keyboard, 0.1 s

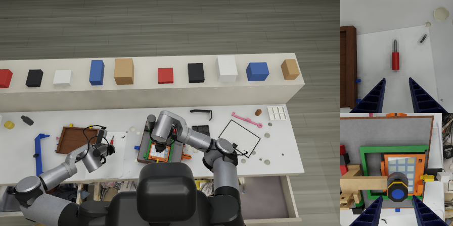R -40 1182 362, 0 100 0, -17 0 -99, 48. L -339 1281 386, 6 87 49, 99 0 -12, 39. Camera 1341, 1 91 42, 100 -1 0

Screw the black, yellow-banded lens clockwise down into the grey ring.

R> a1 f2 s3
